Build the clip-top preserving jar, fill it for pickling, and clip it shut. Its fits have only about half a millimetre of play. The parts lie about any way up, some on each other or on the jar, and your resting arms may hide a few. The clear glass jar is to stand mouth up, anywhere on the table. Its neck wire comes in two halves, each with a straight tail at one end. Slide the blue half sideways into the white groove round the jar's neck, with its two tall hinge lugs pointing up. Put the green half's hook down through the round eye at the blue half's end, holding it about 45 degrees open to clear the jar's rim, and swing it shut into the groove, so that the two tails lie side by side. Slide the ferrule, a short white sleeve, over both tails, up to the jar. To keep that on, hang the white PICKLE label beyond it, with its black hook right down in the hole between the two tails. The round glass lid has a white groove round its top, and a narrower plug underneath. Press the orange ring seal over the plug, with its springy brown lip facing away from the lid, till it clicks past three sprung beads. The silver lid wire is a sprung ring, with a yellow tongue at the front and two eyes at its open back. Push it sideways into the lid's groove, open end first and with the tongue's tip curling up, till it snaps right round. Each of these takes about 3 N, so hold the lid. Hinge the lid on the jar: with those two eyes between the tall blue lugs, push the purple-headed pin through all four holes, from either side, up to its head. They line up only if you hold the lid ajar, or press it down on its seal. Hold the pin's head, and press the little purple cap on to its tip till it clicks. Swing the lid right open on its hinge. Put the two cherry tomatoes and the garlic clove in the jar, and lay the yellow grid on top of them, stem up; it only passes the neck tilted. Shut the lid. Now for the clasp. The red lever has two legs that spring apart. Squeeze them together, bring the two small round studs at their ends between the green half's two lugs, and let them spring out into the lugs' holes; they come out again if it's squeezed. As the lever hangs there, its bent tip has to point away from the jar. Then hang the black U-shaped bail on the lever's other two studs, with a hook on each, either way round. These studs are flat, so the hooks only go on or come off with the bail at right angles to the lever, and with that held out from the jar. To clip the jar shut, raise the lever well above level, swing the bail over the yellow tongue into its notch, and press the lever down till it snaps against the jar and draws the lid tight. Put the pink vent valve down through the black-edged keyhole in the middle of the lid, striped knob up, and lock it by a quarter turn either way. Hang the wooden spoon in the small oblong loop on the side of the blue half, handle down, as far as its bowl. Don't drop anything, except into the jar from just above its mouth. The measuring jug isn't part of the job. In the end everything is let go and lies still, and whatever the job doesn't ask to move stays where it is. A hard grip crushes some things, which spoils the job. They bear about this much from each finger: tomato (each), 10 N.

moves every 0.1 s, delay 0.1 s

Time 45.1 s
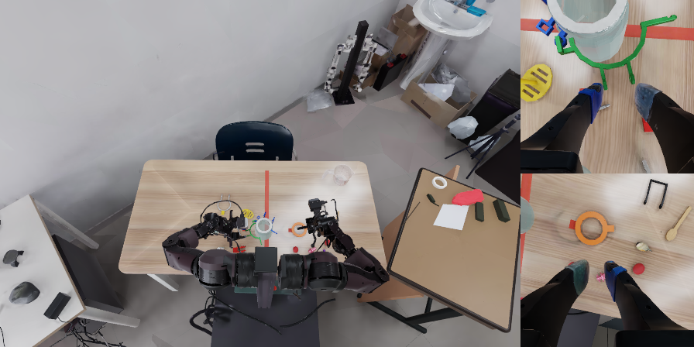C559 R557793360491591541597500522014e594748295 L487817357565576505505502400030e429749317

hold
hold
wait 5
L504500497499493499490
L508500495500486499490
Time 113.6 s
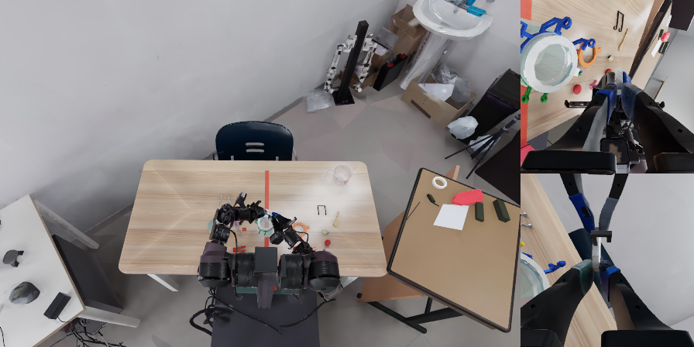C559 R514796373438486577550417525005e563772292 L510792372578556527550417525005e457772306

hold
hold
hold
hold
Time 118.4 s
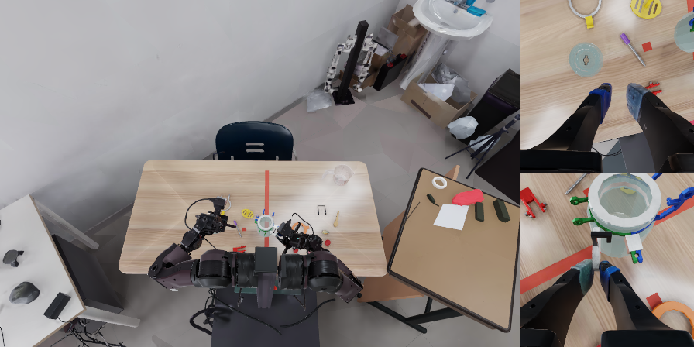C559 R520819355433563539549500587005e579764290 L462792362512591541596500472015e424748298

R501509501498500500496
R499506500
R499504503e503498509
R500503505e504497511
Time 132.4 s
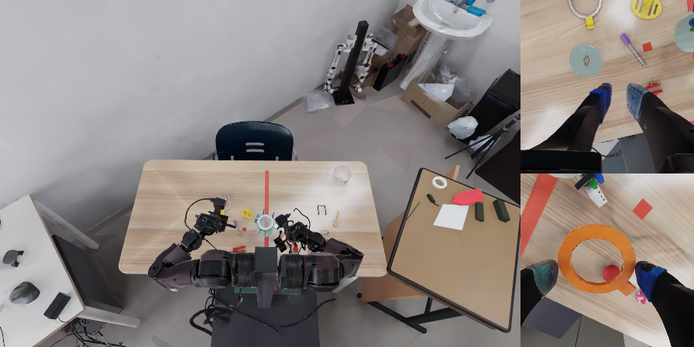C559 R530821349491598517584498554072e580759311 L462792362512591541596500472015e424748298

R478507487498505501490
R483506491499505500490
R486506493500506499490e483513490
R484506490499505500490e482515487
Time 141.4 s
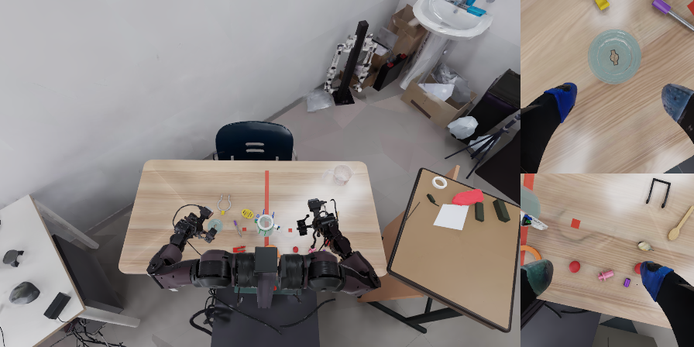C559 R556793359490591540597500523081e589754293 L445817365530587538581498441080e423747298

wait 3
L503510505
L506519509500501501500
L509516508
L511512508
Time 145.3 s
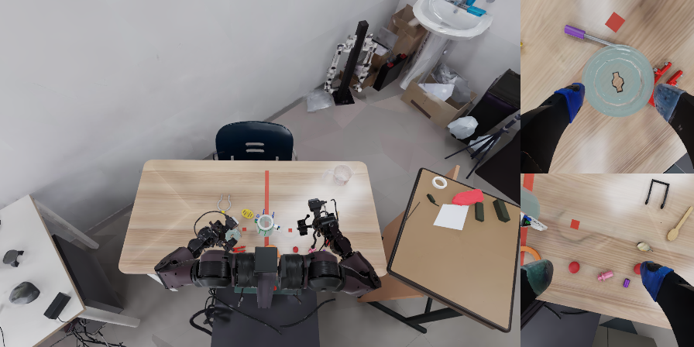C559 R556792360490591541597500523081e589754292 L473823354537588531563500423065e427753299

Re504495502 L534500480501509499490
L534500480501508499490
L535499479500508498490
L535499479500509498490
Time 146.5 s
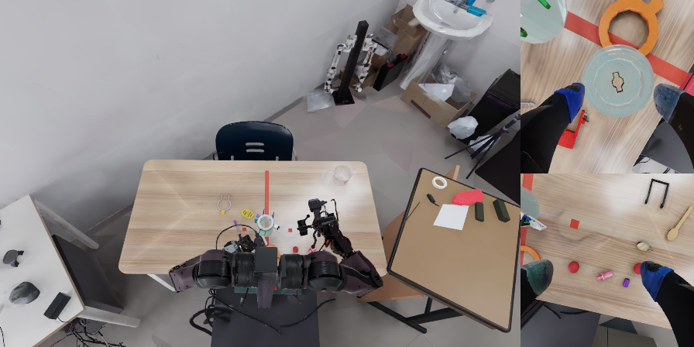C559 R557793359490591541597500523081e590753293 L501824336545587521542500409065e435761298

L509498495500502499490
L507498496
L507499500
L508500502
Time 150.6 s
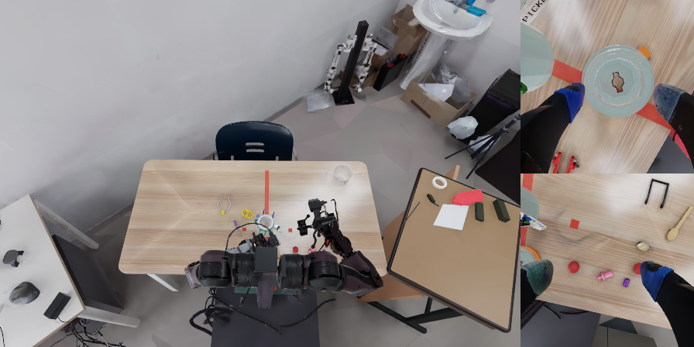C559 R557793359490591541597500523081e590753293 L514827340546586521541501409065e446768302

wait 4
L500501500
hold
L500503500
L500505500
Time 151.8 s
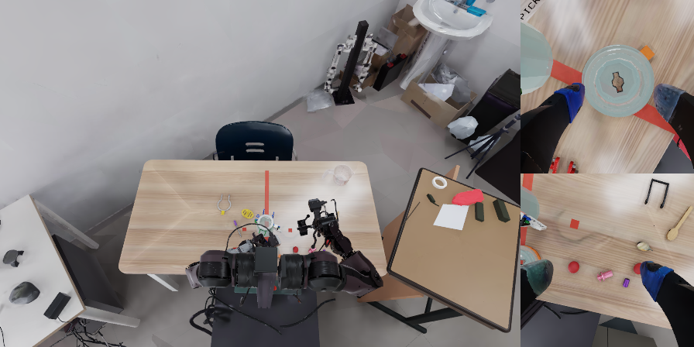C559 R557793359490591541597500523081e590753293 L515829340547586522541501409065e447769302

L499507498
L499508498
L499507498
L497508498
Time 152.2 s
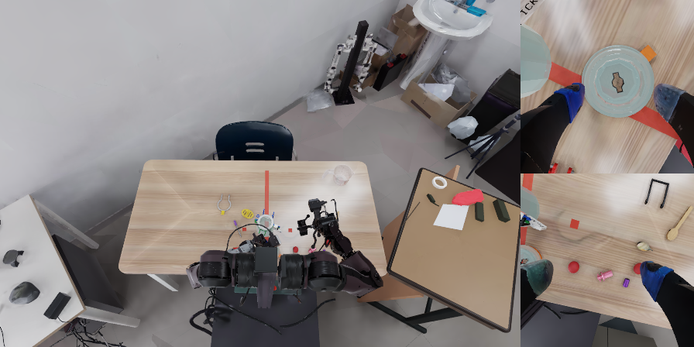C559 R557793359490591541597500523081e590753293 L516830341548585523541501409065e447769302

L496508497
L495507497
L494507496
L494507496
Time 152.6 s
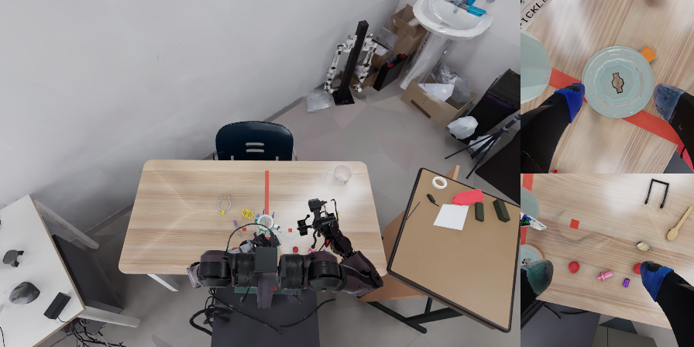C559 R557793359490591541597500523081e590753293 L517830341549584523541501409065e448769302

L494507497
L493507497
L493507497
L493507497
L494506496499500502514
L494507496499500503509
L494506497499500503507
L498502497
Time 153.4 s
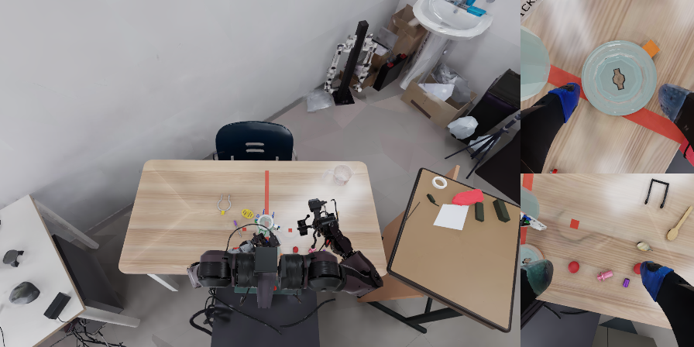C559 R557793359490591541597500523081e590753293 L515831341547585522541502409074e448769302

hold
hold
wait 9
L498497499
L496493498
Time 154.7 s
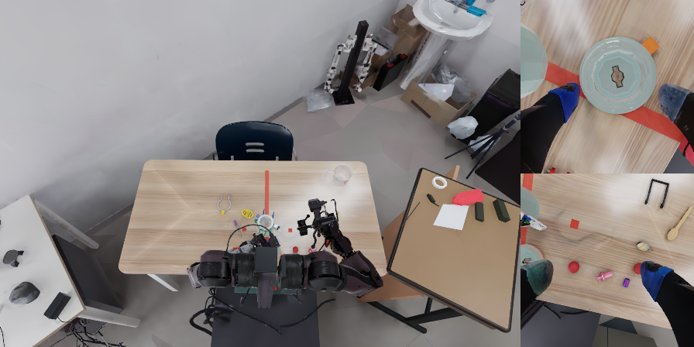C559 R557793359490591541597500523081e590753293 L515832340547586522541501409074e447769302

L495490498
L495489500
L487480499
L478471499
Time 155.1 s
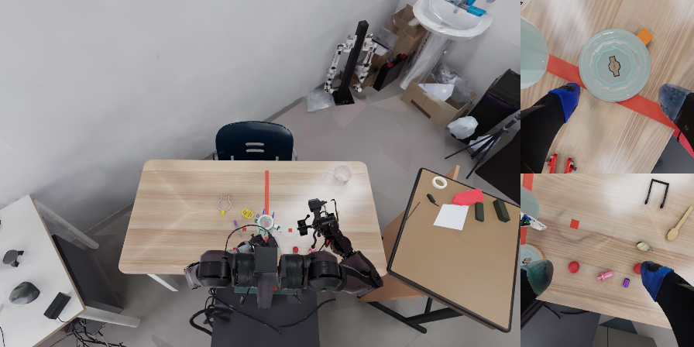C559 R557793359490591541597500523081e590753293 L512827338546586521540501408074e443767300

L472478508503492497460
L468491517506484496460
L467501520507482495468
L469504521507484495488
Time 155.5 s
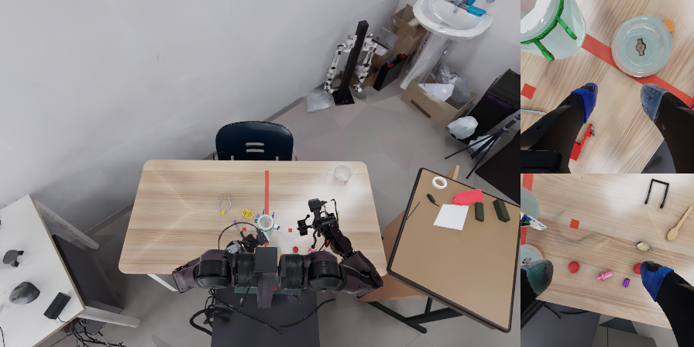C559 R557793359490591541597500523081e590753293 L501821344547581536555505417032e436762297

L478504515504489497500
L477505515504488497500
L475504521506485495500
L477505517504488497500
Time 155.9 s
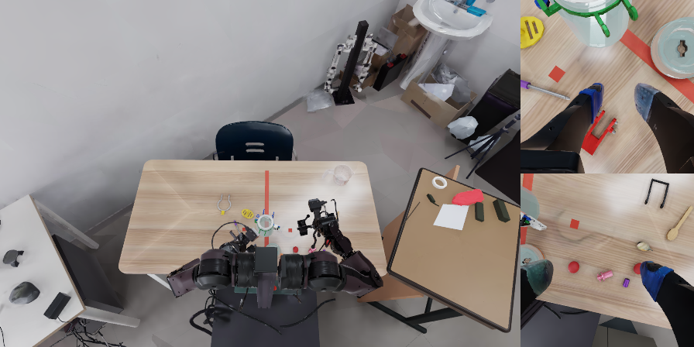C559 R557793359490591541597500523081e590753293 L492823351543575550570507429029e434760293

L478504516504488497500
L475503521506485495500
L479504517504488497500
L479504517504488497500
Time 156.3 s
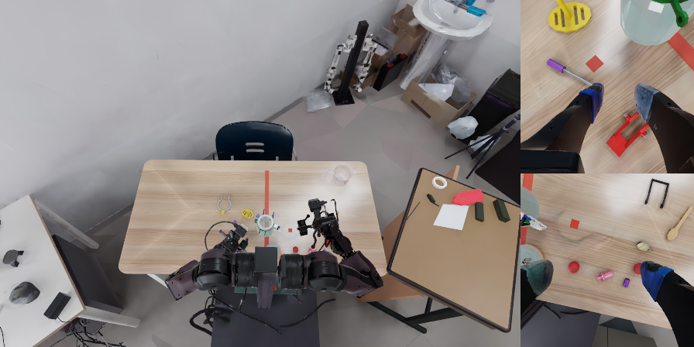C559 R557793359490591541597500523081e590753293 L482825357536571560580509441029e433760291

L477502522507485494500
L480502518505488496500
L480504517504488496500
L477503523507485494500
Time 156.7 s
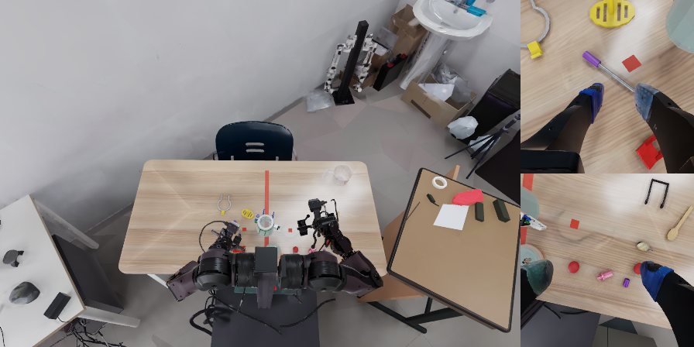C559 R557793359490591541597500523081e590753293 L474826364530565570589508456029e435761291

L480502519505487496500
L482501517505488496500
L482500521506488495500
L480502520505488496500
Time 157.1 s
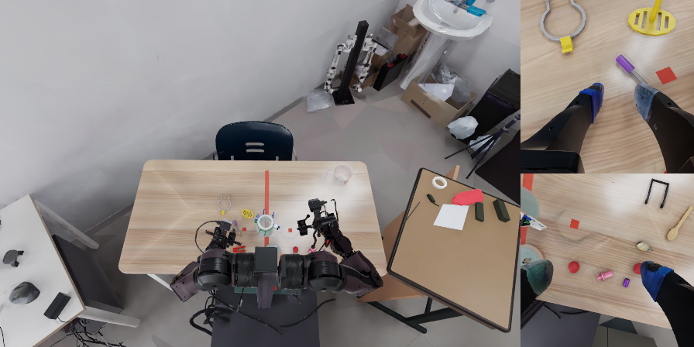C559 R557793359490591541597500523081e590753293 L465828370519559578596506473029e438763291

L490499514504493497500
L493497513504494497500
L492498513504494497500
L491498513504493497500
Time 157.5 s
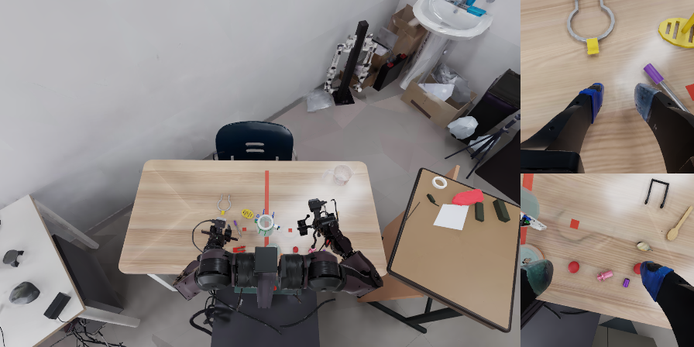C559 R557793359490591541597500523081e590753293 L460829374513556582598504482029e440765292

L494498511504494497500
L495498510503496498500
L495498509503496498500
L495497510503496498500
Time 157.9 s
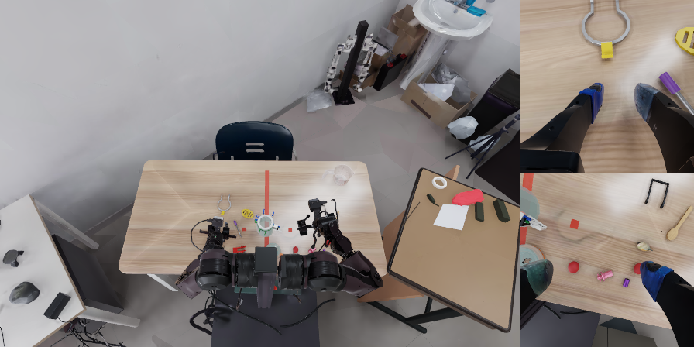C559 R557793359490591541597500523081e590753293 L457829376509553584599503488029e442766293

L496497510503496497500
L497497509503496498500
L498497507502498498500
L500497505
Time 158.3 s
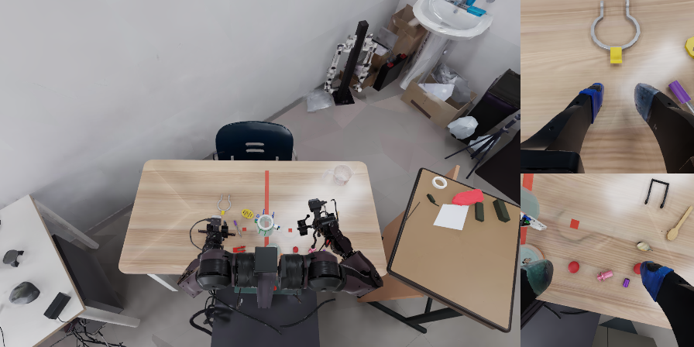C559 R557793359490591541597500523081e590753293 L456830378507552585600502491029e443767294

L500497504
L500497504
L500497504
L500497503
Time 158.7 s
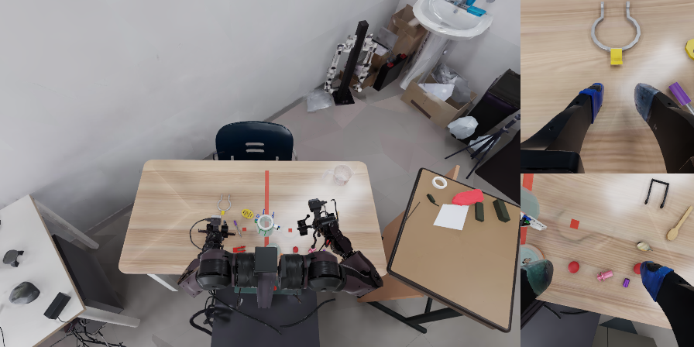C559 R557793359490591541597500523081e590753293 L455829378507551586600501491029e443767295

L501498502
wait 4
L500504508
L501508514500499500500
L500506512
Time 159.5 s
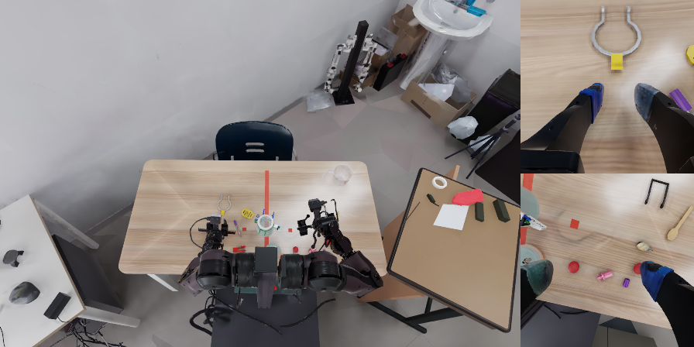C559 R557793359490591541597500523081e590753293 L455830381506551586600501493029e444768297

L504504511
L502505510
L501506510500500500500
L502504509
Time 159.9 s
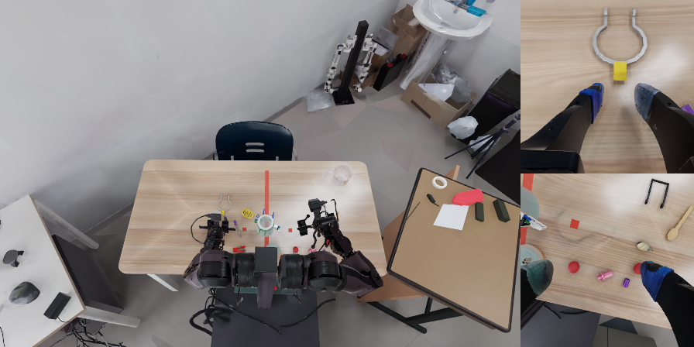C559 R557793359490591541597500523081e590753293 L455832385505551586600499494029e447769301

L502504507
L502504507
L501503504
L501503504
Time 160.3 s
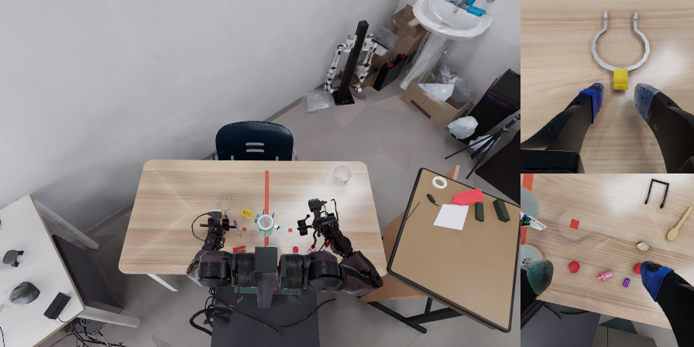C559 R557793359490591541597500523081e590753293 L456833388505550586600499495029e449769305

L501504505
L501503503
L501501502
hold
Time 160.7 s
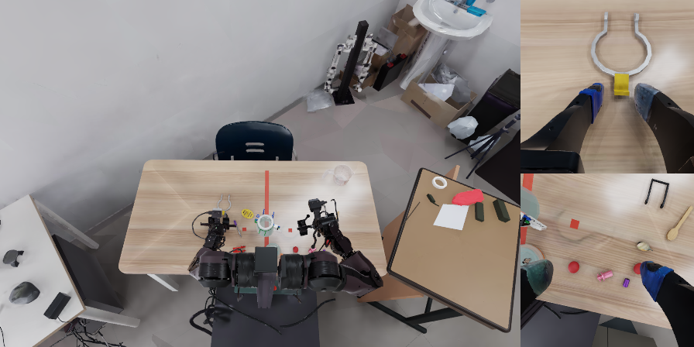C559 R557793359490591541597500523081e590753293 L456834389505550586600499495029e450770306

L501501499499501501471
L501501499499501501471
L500502498499501501485
L500501499500500500488
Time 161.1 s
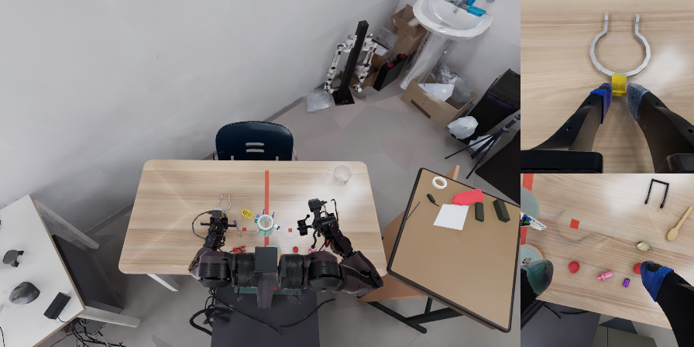C559 R557793359490591541597500523081e590753293 L456834389505550586600499494014e450770307

L500501499500500500488
L500501499500500500488
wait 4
R489510496498493498460
R478519491496486497460
R481515492496489499460
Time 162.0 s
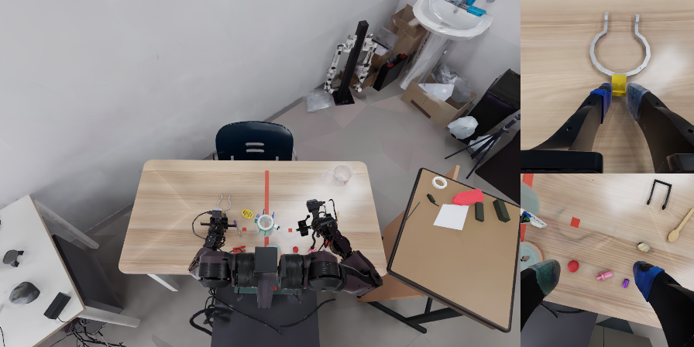C559 R553796358489592538595498532049e590754294 L456834389505550586600499494014e450770307

R481515493496489498478
R477519493496485497490
R479515493496489499500
R480515493496489498500
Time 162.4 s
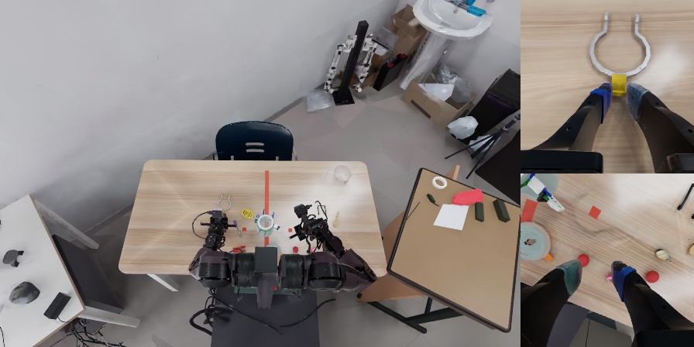C559 R545802355485594531588498547027e587757297 L456834389505550586600499494014e450770307

R477519492496485497500
R480515492496489499500
R481515493496489498500
R477519493496485496500
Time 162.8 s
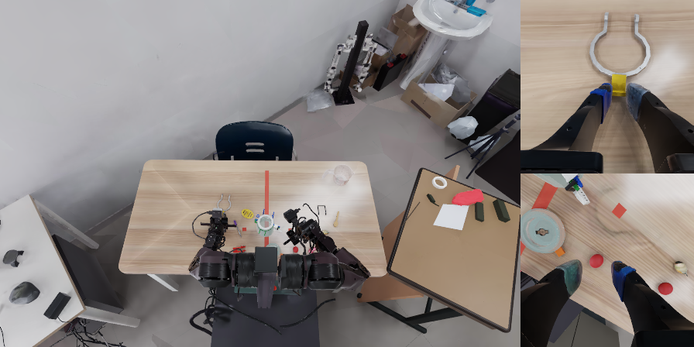C559 R539807353485596525579497561027e583760300 L456834389505550586600499494014e450770307

R479515492496489498500
R481513493497490499500
R483514495497489498500e491504512
R480515493496489498500e490504513
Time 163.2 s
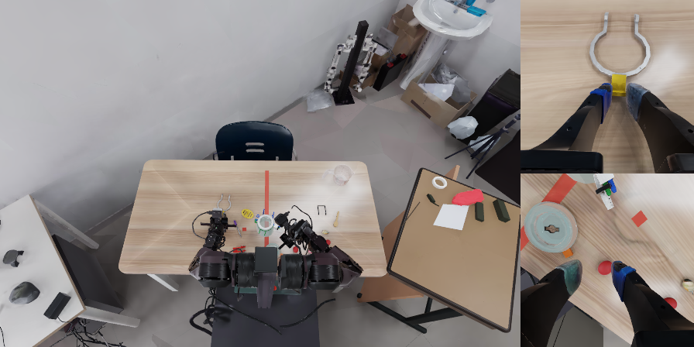C559 R531814349484597516568499573027e579763303 L456834389505550586600499494014e450770307

R488508497498493499500
R489507497499494499500
R490508498499494499500
R488508496498494499500
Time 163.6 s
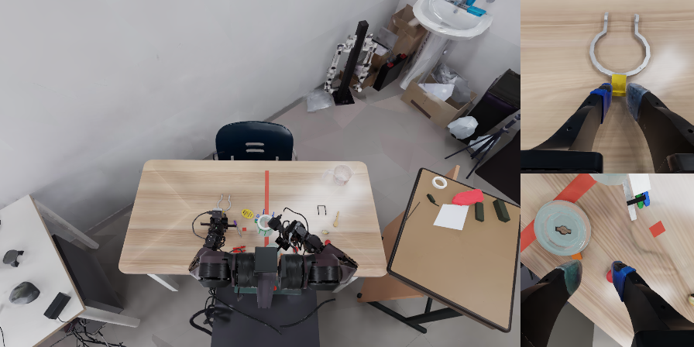C559 R527817347485598512561500579027e576764306 L456834389505550586600499494014e450770307

R491506498499495499500
R492505498499495499500
R494505498499496499500
R493505498499496499500
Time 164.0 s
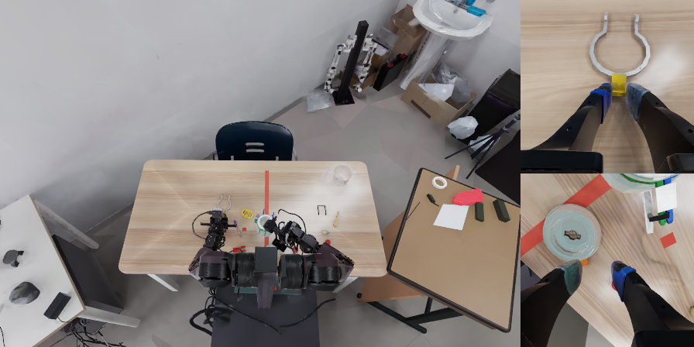C559 R524819347485598510556500583027e574765308 L456834389505550586600499494014e450770307

R493505498499496499500
R495503499
R497501500
hold
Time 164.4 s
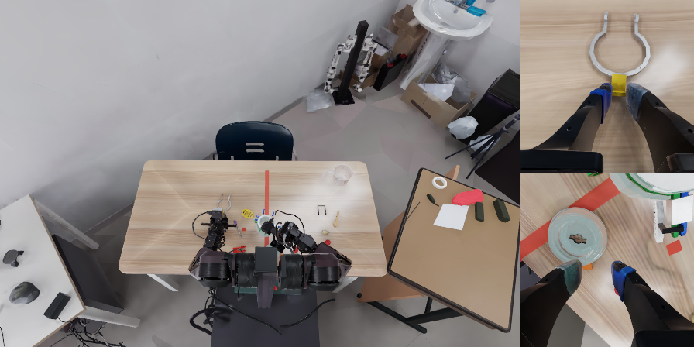C559 R522820346485599508554501584027e573765309 L456834389505550586600499494014e450770307

Re501498504
Re502498504
hold
hold
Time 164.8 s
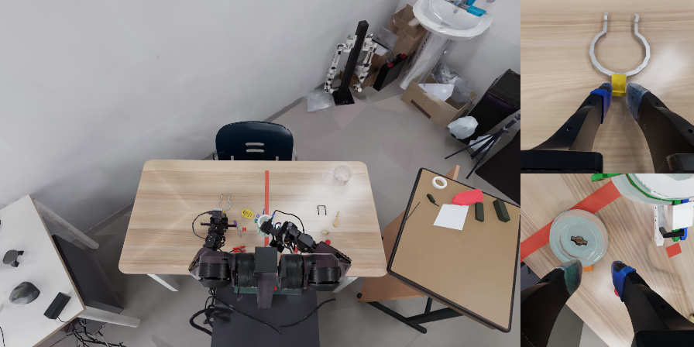C559 R521820346485599509552500585027e572765309 L456834389505550586600499494014e450770307

R500509500
R498516500
R499513499
R496511499
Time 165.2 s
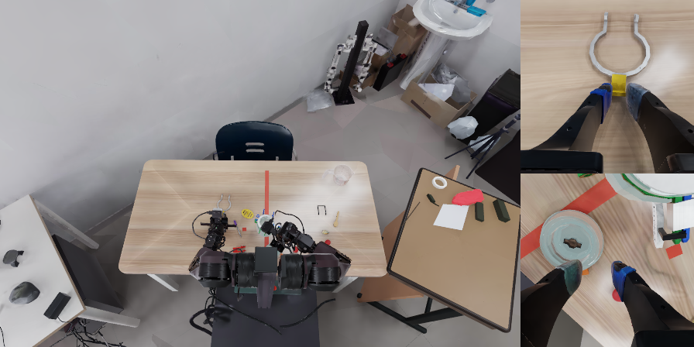C559 R522824347486599509554500584027e572766309 L456834389505550586600499494014e450770307

R496512498
R496512497
R496510497
R496509498
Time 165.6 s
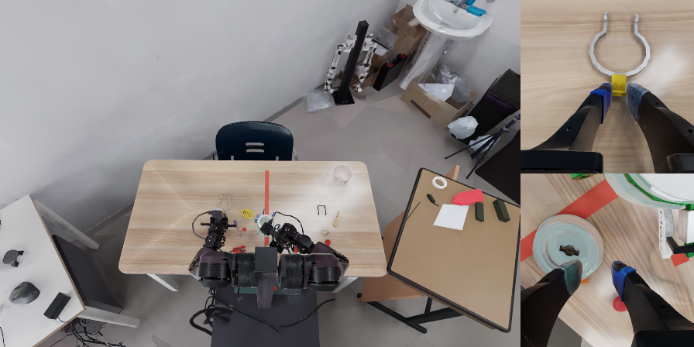C559 R522828347486599509554500584027e570766309 L456834389505550586600499494014e450770307

R496508498
R496508498
R496508498
R497506498
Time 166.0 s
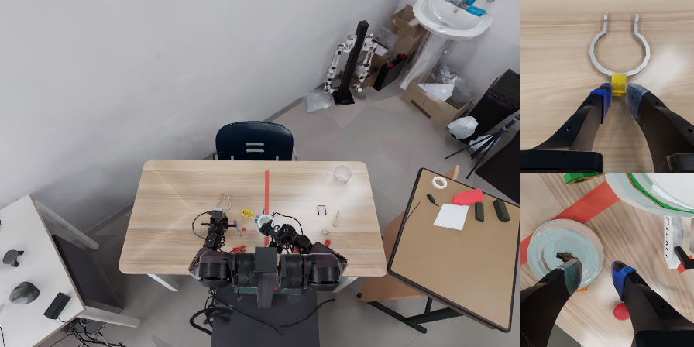C559 R521831348486599509554500584027e569767310 L456834389505550586600499494014e450770307

R498503497
R498501498500498500473
R498501498500498500473
R498500498500499500486
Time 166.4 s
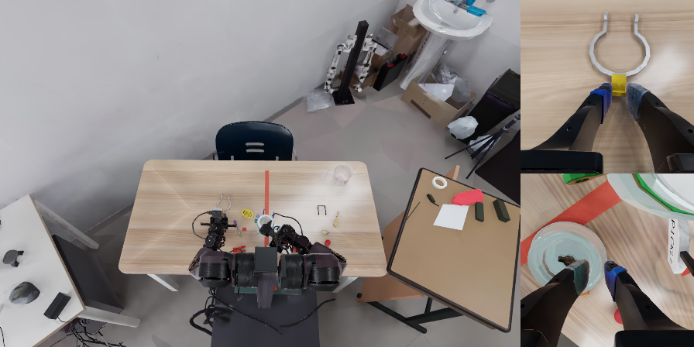C559 R521832347486599509553500585011e569767310 L456834389505550586600499494014e450770307

R498500498501499500489
R498500498500499500489
R499501498500500500489
R499501498
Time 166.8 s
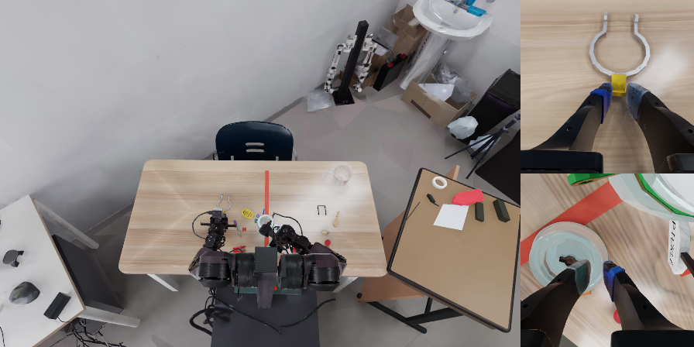C559 R521832347486599509553499585011e569767310 L456834389505550586600499494014e450770306

R499501498
R499501498
R499500498
R499501499
R499501498
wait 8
R500483500 L501485493
R501467502 L502470485
R501455513505503503490 L508464473504506502490
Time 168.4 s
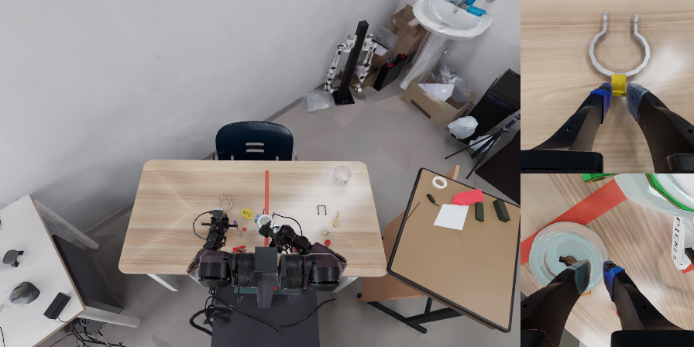C559 R520827345486599506552502586011e570766310 L458828388506550587600499494014e447768301

R504452526510508504490 L510471464507511506490
R504452532511509504490 L516477458508513507490
R503453532511509504490 L519477457508514507490
R503452533512509505490 L522477457508514506490
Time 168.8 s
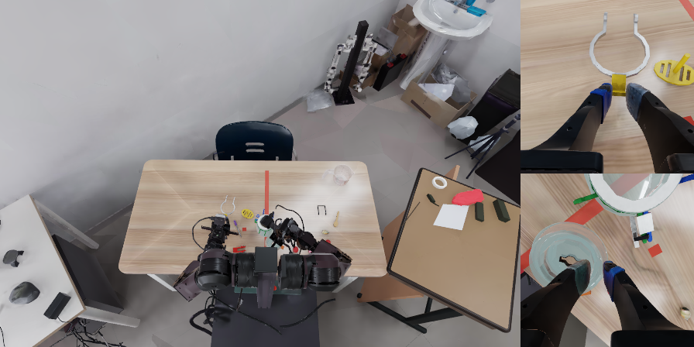C559 R521810354483597520561494579011e573764311 L464816375516540590598508479014e438763289

R503452532512509505490 L521476457508514506490
R501456533512509504490 L522476458508514506490
R498459534511509504490e500488523 L522476458508514506490
R489471534509503503490e495488527 L521479462507513505490
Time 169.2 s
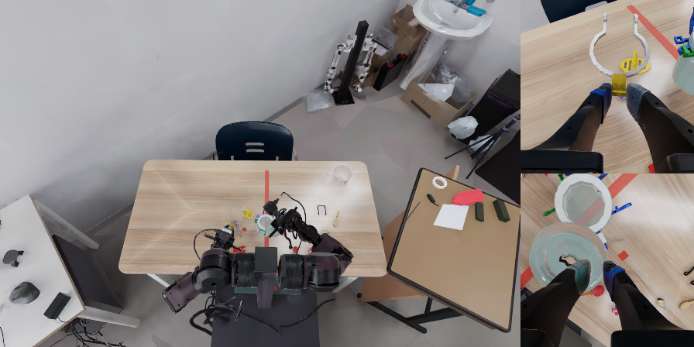C559 R521796365482592534571488569011e572762317 L472806360530530591591519464014e432756280

R483482534507497500490 L519481466507512505490
R485492526504496499490 L514485474505509504490
R481495526505496500490 L509492487502505501490
R481497528505496500490 L506496498
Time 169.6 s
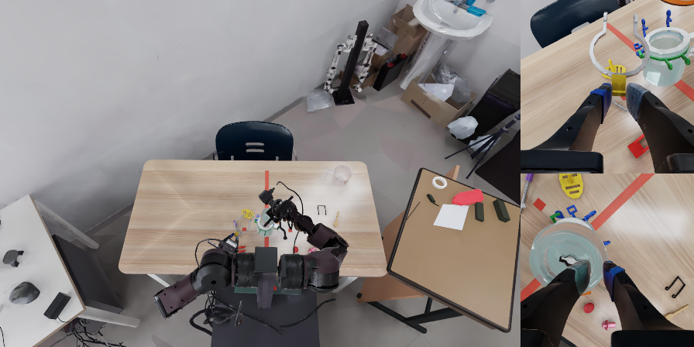C559 R515793375480590539568484571011e568759325 L478801350539526589585526455014e429751277

R481497526504496500490e485491519 L505497503
R489495518503498500490e493491514 L504497502
R492495515 L503497503
R491496515503499500490 L504497504
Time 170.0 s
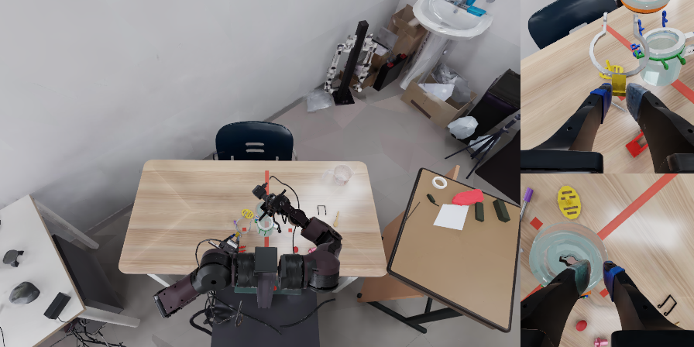C559 R510793381480589541565482573011e563758329 L478801350539526588585527455014e429751277

R490496515503498500490 L504497504
R491495513503498500490 L504497504
R494495512 L504497503
R495494511 L503497502
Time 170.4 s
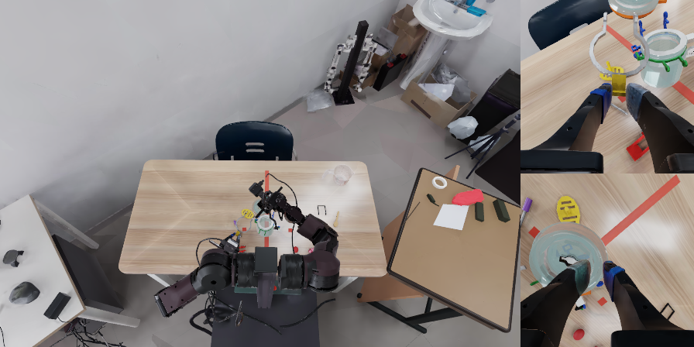C559 R506794385479589541564481575011e560757331 L479801352539526589585527455014e430751277

R495495511502499500490 L503498502
R495494512503498500490 L504498502
R495494511503498500490 L503498502
R497494509 L502498501
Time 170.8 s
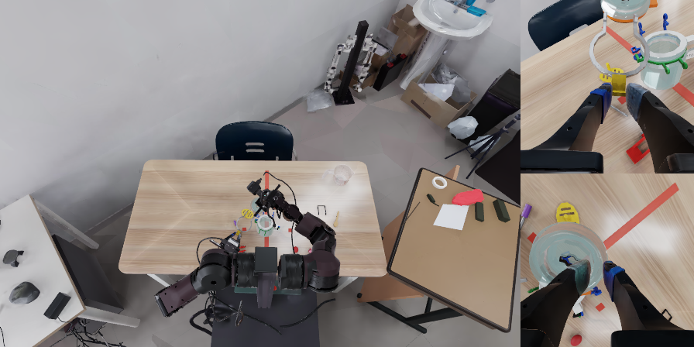C559 R504794387478588542562480576011e558757332 L479801352539525589585527455014e430752278

R498494506 L502498501
R500494505 L502498501
R500494505 L502499501
R500494505
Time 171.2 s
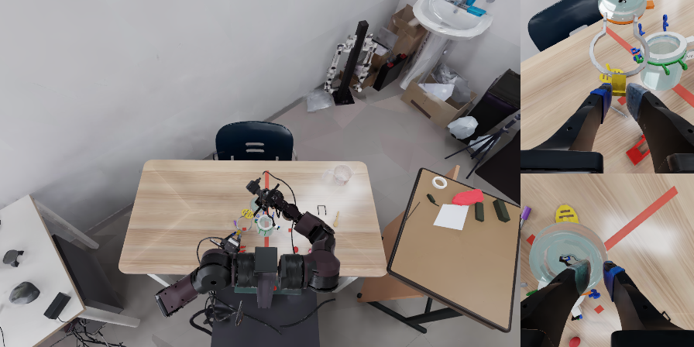C559 R504794387478588542562480576011e558756333 L480800352539525589585527455014e430752278

R500494505
R500495504
R500497502
R500498501
